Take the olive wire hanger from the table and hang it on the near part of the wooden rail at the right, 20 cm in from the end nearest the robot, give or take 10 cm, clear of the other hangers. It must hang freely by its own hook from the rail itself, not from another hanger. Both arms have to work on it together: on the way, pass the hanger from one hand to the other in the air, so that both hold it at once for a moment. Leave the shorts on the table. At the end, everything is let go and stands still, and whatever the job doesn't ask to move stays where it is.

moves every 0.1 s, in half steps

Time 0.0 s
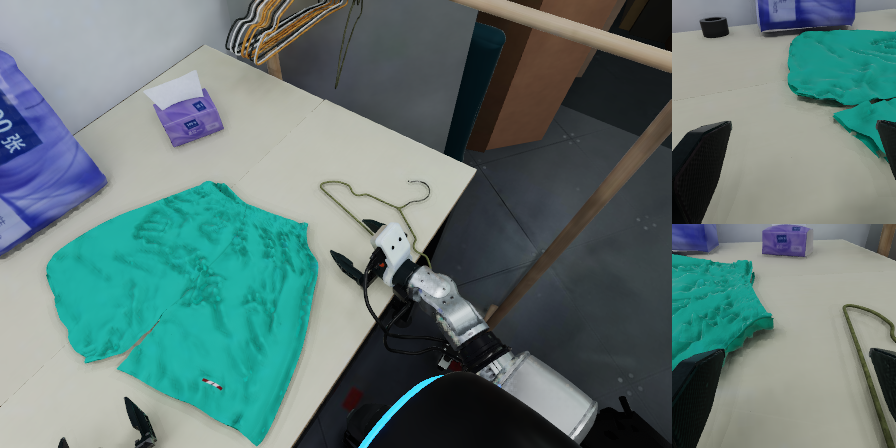C557 R504659349425514565566503575082e560648276 L417657272443512581582505557082e482647208

R506500503497502497500
R511498506493506496500
R528496514483512489491
R544490521476518485491
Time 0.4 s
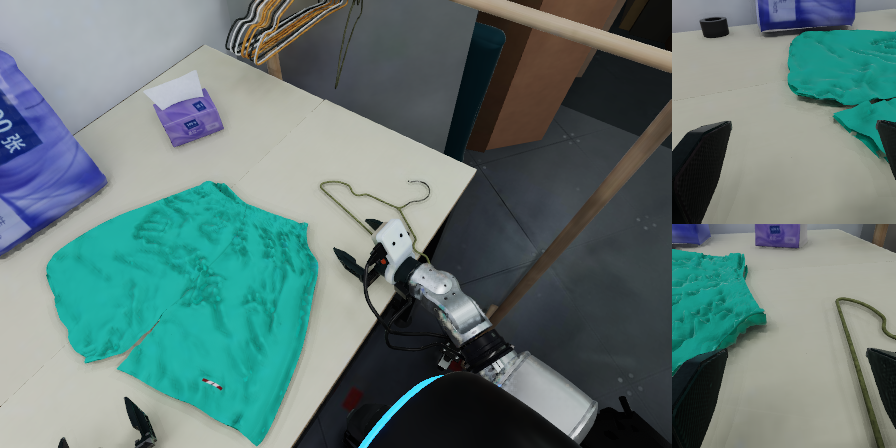C557 R505659350427519566568504574079e561647276 L417657272443512581582505557082e482647208

R558490526469524478485
R567492529463528475489
R570496532459530473484
R572504529457530472489
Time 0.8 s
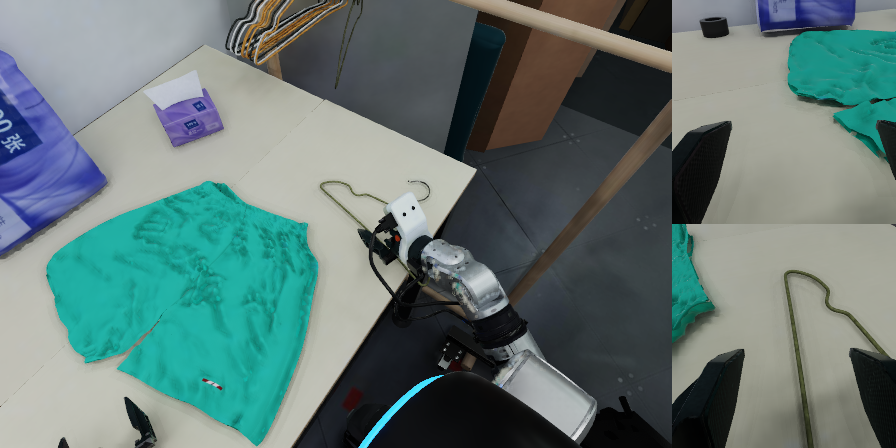C557 R516657356444544570580506560057e562644285 L417657272443512581582505557082e482647208

R575520526455530472484
R577530525456530471489
R572536523459530473485
R568538519462528476490
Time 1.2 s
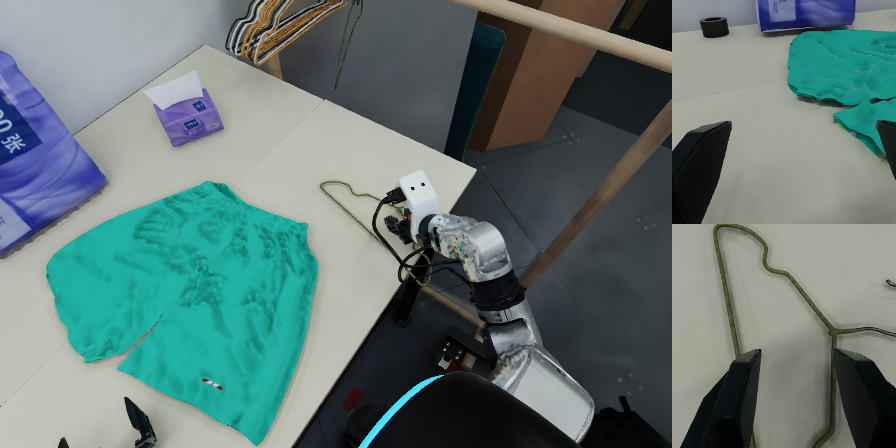C557 R526660360462565566588505547040e560640294 L417657272443512581582505557082e482647208

R552530512472520483492
R541522510482514487500
R523510505490508493500
R513502504496504496500
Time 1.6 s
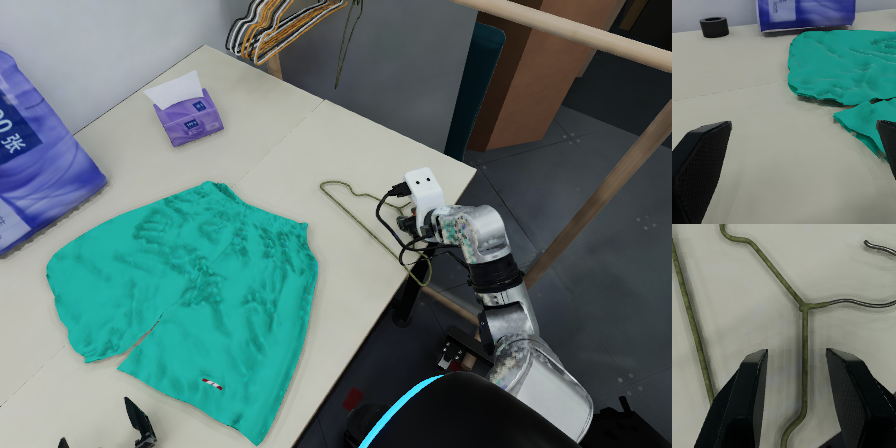C557 R532664361472576558592505539033e558637298 L417657272443512581582505557082e482647208

R507498504
R507498504
R507498504
R507496504
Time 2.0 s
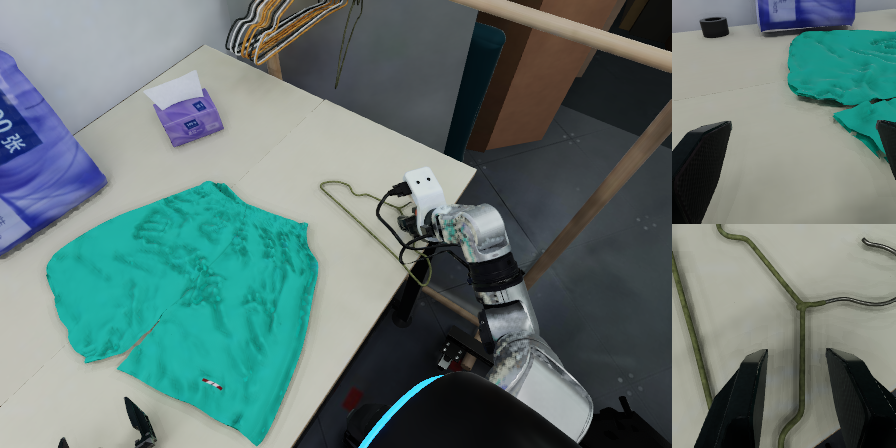C557 R533664361472576558592504538033e558637299 L417657272443512581582505557082e482647208

R504496504
R503498503
hold
hold
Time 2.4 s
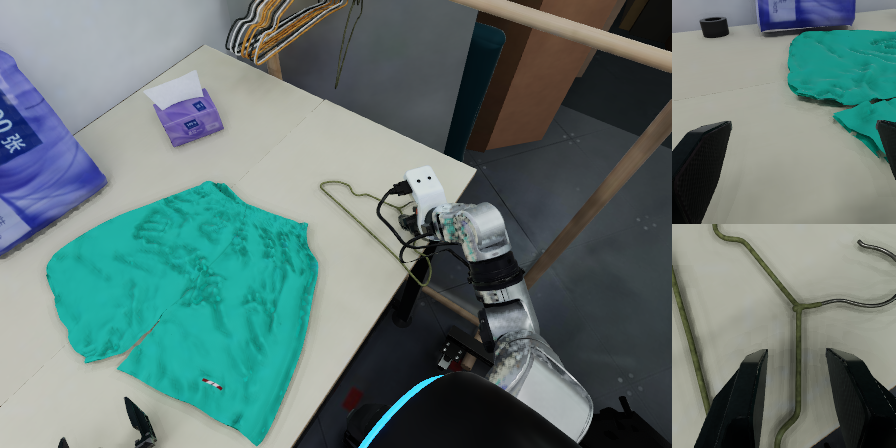C557 R533664362473577558592504538033e558637299 L417657272443512581582505557082e482647208

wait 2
R503510500500502500492
R503518500500502500492
R501522501500502500495
R499524499500500500493
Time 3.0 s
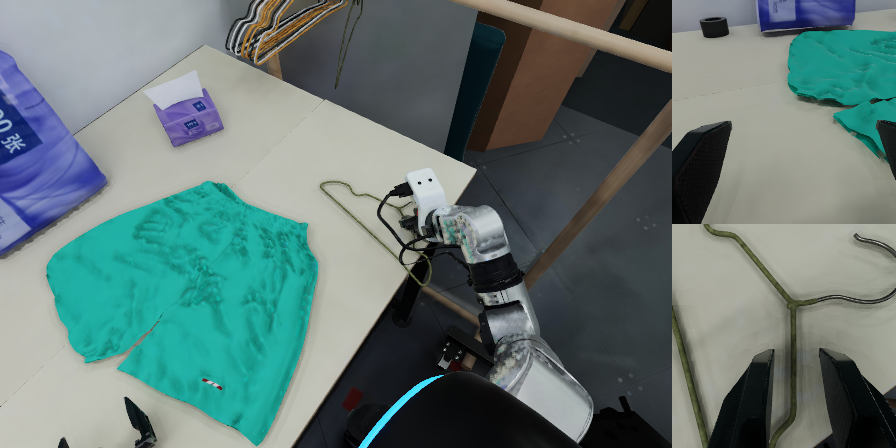C557 R534666362474576559593503537024e559637298 L417657272443512581582505557082e482647208

R499522499500500500493
R500522497
R497518497
R497516497
